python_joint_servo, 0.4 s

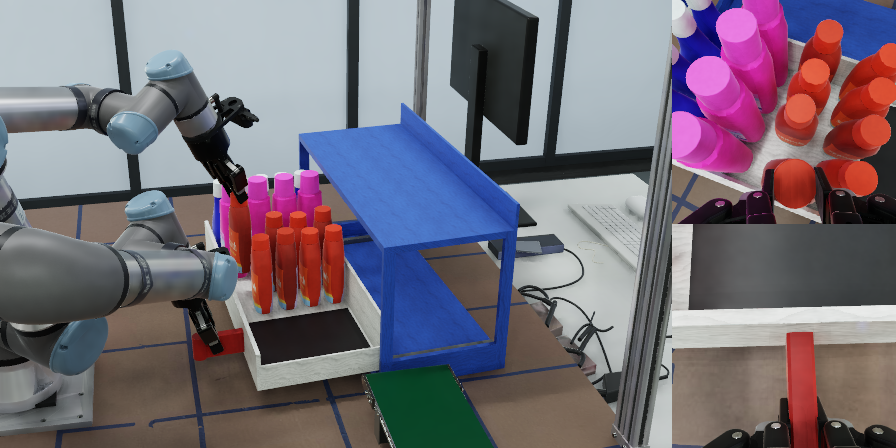R joints 150 -44 69 -127 -107 55, 358 355 66, 31 1 -95, 6 -100 0, 18. L joints -45 -71 -124 -52 81 17, 432 554 280, 38 18 -91, 43 -90 0, 31. Camera 269 -1102 1005, 19 88 -43, 98 -21 0
right.servo_j([2.620, -0.763, 1.213, -2.214, -1.860, 0.955])
right.gripper.move(0.018)
left.servo_j([-0.793, -1.230, -2.156, -0.904, 1.415, 0.302])
left.gripper.move(0.031)

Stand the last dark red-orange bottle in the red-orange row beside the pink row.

right.servo_j([2.620, -0.767, 1.211, -2.215, -1.861, 0.955])
right.gripper.move(0.000)
left.servo_j([-0.772, -1.292, -2.177, -0.825, 1.393, 0.344])
left.gripper.move(0.000)
